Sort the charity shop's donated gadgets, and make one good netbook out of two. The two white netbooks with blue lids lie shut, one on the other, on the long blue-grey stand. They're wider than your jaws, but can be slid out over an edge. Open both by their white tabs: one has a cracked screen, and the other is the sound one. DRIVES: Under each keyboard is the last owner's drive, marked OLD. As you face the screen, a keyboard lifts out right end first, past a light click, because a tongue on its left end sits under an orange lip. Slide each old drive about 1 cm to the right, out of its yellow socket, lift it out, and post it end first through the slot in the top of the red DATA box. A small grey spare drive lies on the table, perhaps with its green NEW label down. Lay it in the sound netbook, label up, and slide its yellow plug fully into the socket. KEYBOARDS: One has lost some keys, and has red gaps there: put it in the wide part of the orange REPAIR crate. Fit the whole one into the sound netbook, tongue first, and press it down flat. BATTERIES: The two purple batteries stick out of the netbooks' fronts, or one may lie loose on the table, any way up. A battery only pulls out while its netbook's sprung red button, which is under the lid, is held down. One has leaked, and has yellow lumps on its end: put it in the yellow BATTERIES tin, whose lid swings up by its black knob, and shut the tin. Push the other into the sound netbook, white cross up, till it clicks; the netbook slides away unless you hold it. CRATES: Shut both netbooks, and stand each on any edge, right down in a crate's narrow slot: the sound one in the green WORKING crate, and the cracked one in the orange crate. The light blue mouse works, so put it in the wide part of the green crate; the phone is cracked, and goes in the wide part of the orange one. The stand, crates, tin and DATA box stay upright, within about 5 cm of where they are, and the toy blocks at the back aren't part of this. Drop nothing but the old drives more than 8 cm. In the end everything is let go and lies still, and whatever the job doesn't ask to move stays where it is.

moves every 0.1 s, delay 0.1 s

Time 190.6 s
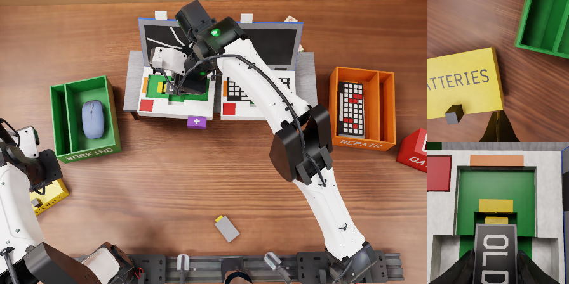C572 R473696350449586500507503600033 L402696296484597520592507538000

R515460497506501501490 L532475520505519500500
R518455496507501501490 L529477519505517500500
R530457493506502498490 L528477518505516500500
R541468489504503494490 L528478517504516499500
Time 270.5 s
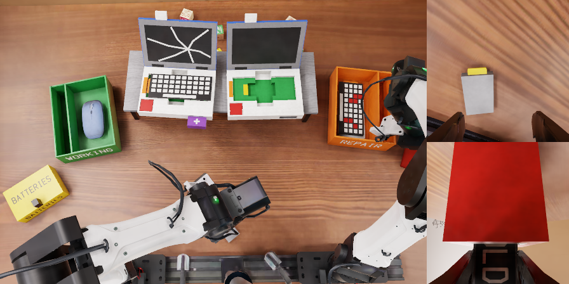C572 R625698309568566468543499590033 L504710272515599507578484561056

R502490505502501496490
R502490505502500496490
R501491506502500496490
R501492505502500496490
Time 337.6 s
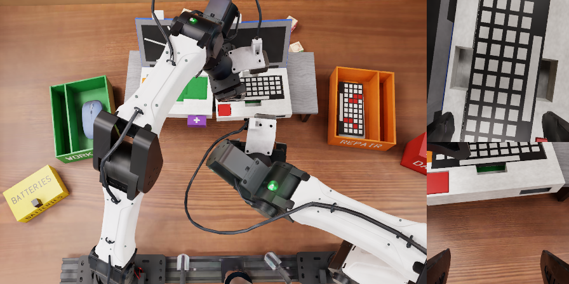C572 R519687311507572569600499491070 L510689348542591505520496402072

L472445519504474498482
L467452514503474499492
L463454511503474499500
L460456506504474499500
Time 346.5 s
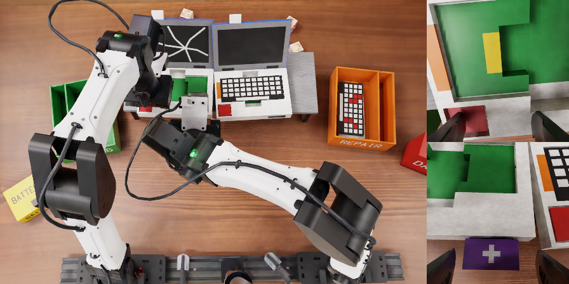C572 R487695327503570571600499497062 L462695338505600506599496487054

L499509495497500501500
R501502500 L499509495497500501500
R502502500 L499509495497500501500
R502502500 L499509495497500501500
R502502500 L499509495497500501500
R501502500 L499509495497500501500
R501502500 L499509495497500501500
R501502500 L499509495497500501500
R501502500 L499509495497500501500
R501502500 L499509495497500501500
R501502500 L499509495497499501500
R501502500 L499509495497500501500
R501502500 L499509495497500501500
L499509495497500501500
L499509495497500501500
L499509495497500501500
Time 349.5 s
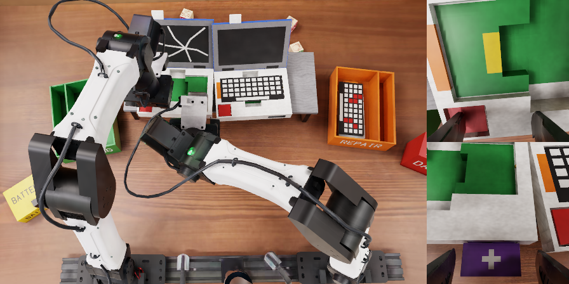C572 R487697328505570571600497496062 L462695338505600506599496487054

R500505500 L499509495497500501500
R500503500 L499509495497499501500
L499509495497499501500
R501502499 L499509495497500501500
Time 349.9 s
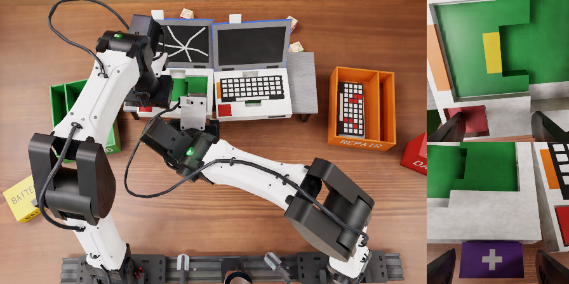C572 R487698328505570571600497496062 L462695338505600506599496487054

L499509495497500501500
L499509495497500501500
L499509495497500501500
L499509495497500501500
L499509495497500501500
L499509495497500501500
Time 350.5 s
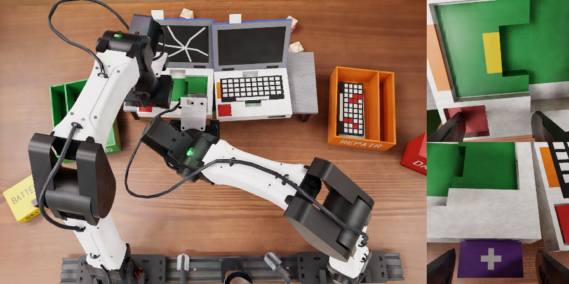C572 R487699328506571571600496496062 L462695338505600506599496487054

L499509495497500501500
R500499500500500500460 L499509495497500501500
R500499500500500500460 L499509495497500501500
R501500500500500499460 L499509495497500501500
R501500500500500499460 L499509495497500501500
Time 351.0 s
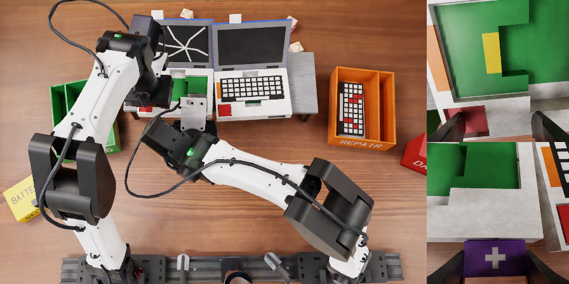C572 R487699328505571571600497496044 L462695338505600506599496487054

R501500500500500499460 L499509495497500501500
R500499493 L499509495497500501500
R500500487 L499509495497500501500
R500499484 L499509495497500501500
R501499486 L499509495497500501500
R501499485 L499509495497500501500
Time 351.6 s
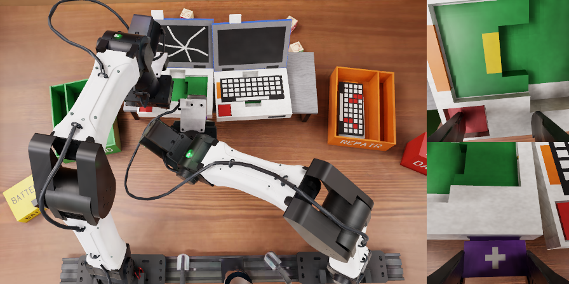C572 R487699327506570571600496496044 L462695338505600506599496487054

R501499483 L499509495497500501500
R501499481 L499509495497500501500
R501498480 L499509495497500501500
R501498480 L499509495497500501500
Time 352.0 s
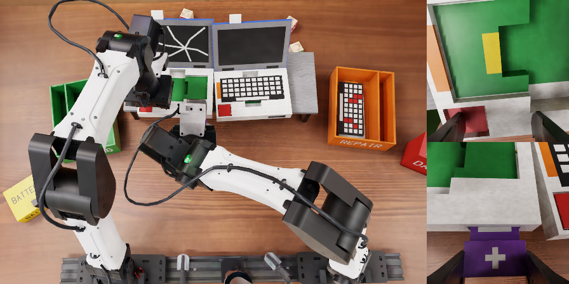C572 R487699325507569572600496495044 L462695338505600506599496487054

R501498481 L499509495497500501500
R501498484 L499509495497500501500
R501498487 L499509495497499501500
R501498489 L499509495497499501500
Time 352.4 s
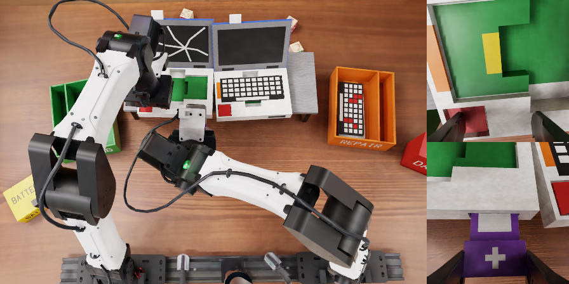C572 R486699323507569572600495495044 L462695338505600506599496487054

R501498489 L499509495497500501500
R501498492 L499509495497500501500
R500498496 L499509495497500501500
L499509495497500501500
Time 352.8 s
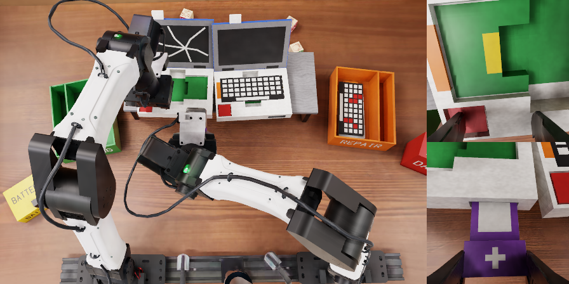C572 R487699320506570571600496496044 L462695338505600506599496487054

L499509495497500501500
L499509495497500501500
L499509495497500501500
R500499492 L499509495497500501500
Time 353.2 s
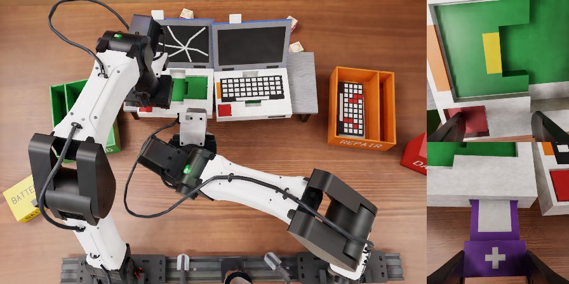C572 R486699320506570571600496496044 L462695338505600506599496487054

R500499484 L499509495496500501500
R500499479 L499509495497500501500
R499499481 L499509495497500501500
R499499485 L499509495497500501500
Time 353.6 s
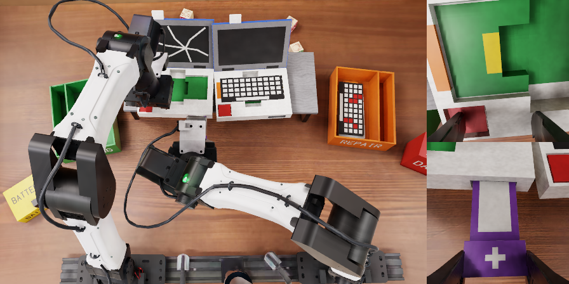C572 R487699315506571570600495497044 L462695338505600506599496487054

R499499491 L498509495496500501500
R499499493 L498509495497500501500
R499499494 L499509495497500501500
R498498494 L499509495497500501500
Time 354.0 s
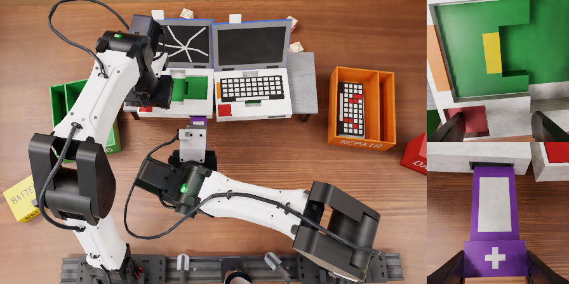C572 R488700310507572569600494496044 L462695338505600506599496487054

R493494494503500503490 L499509495497500501500
R491492493504499504490 L499509495497499501500
R492491495504499504490 L498509495497499501500
R493490498504500503490 L498509495497500501500
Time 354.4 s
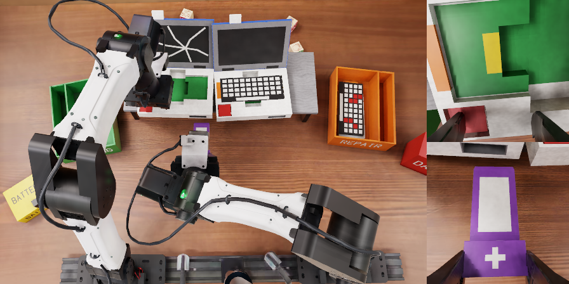C572 R488702307508572569600493495044 L462695338505600506599496487054

R492490501504500503490 L499509495497500501500
R491490503504500503490 L499509495497500501500
R491490503504499503490 L499509495497500501500
R491490503504499503490 L499509495497500501500
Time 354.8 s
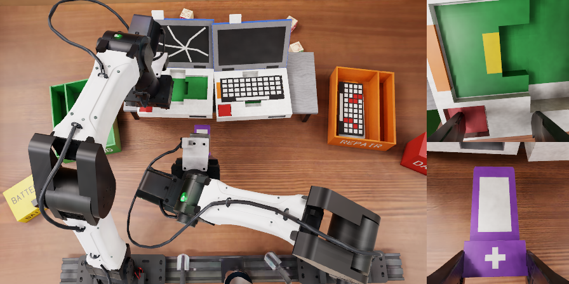C572 R489702306508572569600494495044 L462695338505600506599496487054

R491490503503499503490 L498509495497500501500
R492491503503499502490 L498509495497500501500
R492491503502499502490 L499509495497500501500
R493492503502499502490 L499509495497500501500
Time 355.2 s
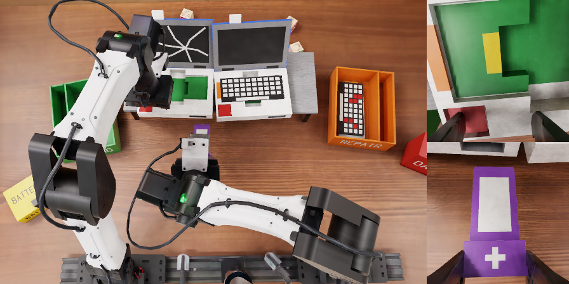C572 R489701306508571570600494495044 L462695338505600506599496487054

R493493503502499503490 L499509495497499501500
R495495502 L498509495497499501500
R497497501 L498509495497500501500
R498498500 L499509495497500501500
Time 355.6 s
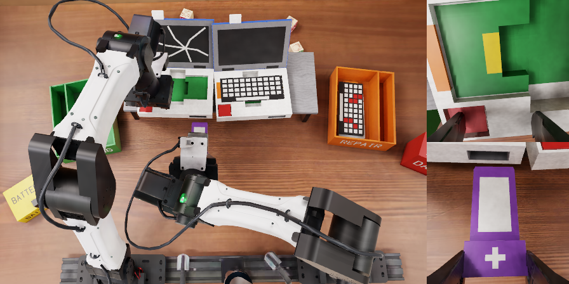C572 R487699307507570571600496495044 L462695338505600506599496487054

L499509495497500501500
L499509495497500501500
L499509495497500501500
L498509495497500501500
